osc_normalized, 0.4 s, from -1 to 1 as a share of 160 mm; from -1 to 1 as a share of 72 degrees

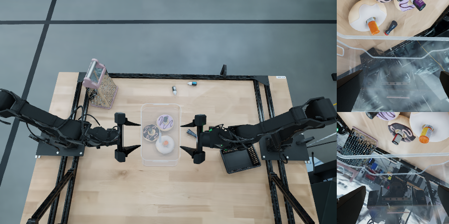R -10 -37 159, 24 87 -43, -88 0 -48, 79. L -8 141 162, 23 -88 -42, 87 0 49, 79. Camera -295 20 1034, 41 0 -91, 1 -100 0

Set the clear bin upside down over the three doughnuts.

[0.115, 0.030, -0.030, -0.009, 0.136, -0.002, -1.00, 0.119, 0.029, -0.030, 0.010, 0.134, 0.002, -1.00]
